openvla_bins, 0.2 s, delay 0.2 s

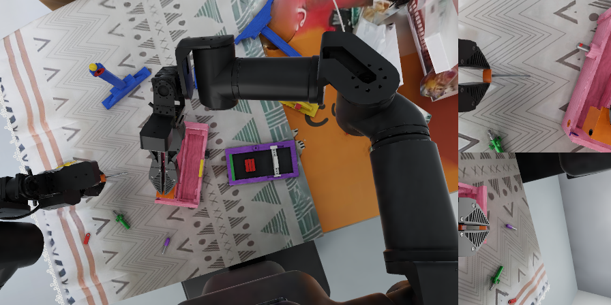R -150 80 699, -11 83 54, -99 -12 -1, 6. L -331 68 754, 10 -3 99, 22 98 1, 18. Camera 808, 1 1 -100

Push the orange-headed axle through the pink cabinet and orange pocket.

128 129 129 126 128 128 0 128 128 128 128 128 128 0
